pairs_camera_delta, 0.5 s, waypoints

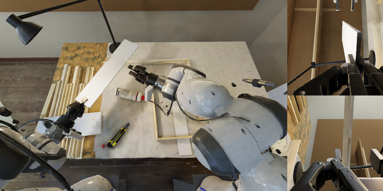R -75 -145 863, -87 -44 21, 0 -44 -90, 53. L -300 24 781, 55 -76 34, 2 42 91, 7. Camera 926, 0 -44 -90

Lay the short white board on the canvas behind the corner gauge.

R: position x=-61 y=-28 z=+17 rotation rx=+0.0 ry=-0.2 rz=+0.5 grip=+1 | L: position x=+0 y=+0 z=+0 rotation rx=+0.1 ry=-0.1 rz=+0.1 grip=-7
